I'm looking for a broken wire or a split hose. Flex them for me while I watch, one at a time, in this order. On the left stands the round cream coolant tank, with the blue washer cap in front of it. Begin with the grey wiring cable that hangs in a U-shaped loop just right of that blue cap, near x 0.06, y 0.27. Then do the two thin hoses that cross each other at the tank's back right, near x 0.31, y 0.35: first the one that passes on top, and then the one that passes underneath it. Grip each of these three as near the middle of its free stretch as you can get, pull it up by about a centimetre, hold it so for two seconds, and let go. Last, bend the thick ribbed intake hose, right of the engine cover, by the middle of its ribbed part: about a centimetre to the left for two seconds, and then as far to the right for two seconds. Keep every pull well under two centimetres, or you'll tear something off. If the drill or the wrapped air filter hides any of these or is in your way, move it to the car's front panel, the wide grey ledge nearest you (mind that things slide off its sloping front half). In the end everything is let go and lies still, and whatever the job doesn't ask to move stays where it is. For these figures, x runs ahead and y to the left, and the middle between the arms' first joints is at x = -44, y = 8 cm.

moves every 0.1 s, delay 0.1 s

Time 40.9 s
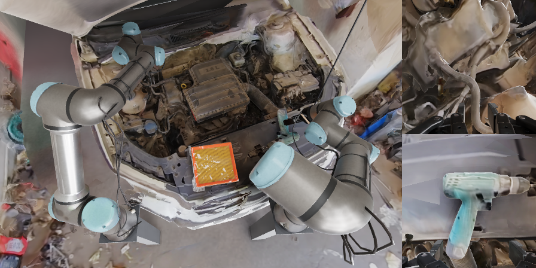C559 R607720402480589542407496463088 L418725477500600500472500404035

L500516500
L500515500
L500514500
L500512500
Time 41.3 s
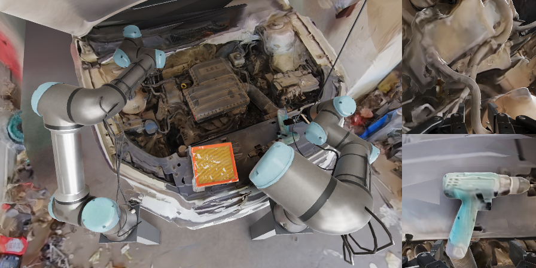C559 R607720402480589542407496463088 L418729477500600500472500404035

L499511500
L499510500
L499509500
L500508499
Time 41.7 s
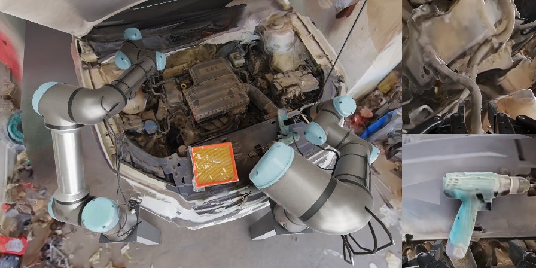C559 R607720402480589542407496463088 L418731477500600500472500404035

L500507499
L500507500
L500506500
L500505500
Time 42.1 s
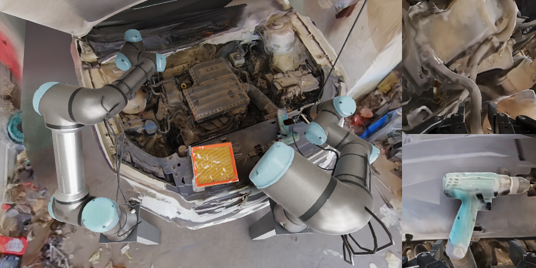C559 R607720402480589542407496463088 L418733477500600500472500404035

L500505500
L500504500
L500504500
L500503500
